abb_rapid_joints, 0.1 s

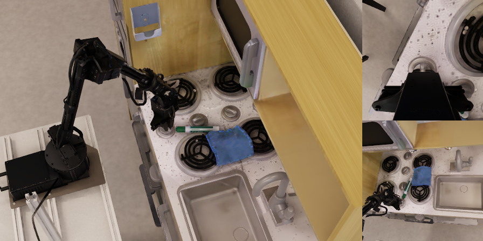R joints 15 22 35 1 33 -103, 267 67 29, 0 1 -100, 89 45 0, 8. Camera 66 -673 1204, 17 52 -83, 94 -33 -1
MoveAbsJ [14.6,22.4,34.5,0.7,33.0,-103.0], vmax, fine, tool0;
g_MoveTo 8.1;

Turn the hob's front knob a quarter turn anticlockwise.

MoveAbsJ [14.6,22.6,34.6,0.7,32.9,-115.1], vmax, fine, tool0;
g_MoveTo 0.0;
